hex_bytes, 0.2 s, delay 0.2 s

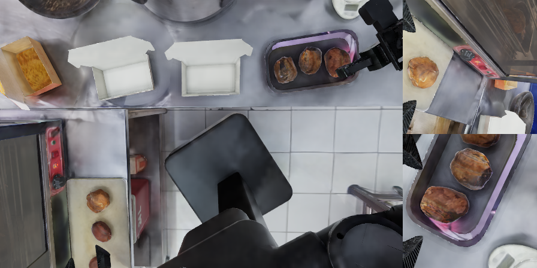R 418 780 130, -1 100 0, 83 0 56, 95. L -404 692 -442, -37 63 68, 87 -2 49, 95. Camera 875, -5 99 -12, 100 5 0

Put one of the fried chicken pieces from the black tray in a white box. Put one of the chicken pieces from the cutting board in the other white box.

8008008008008008000005F175984986F73B7C7000
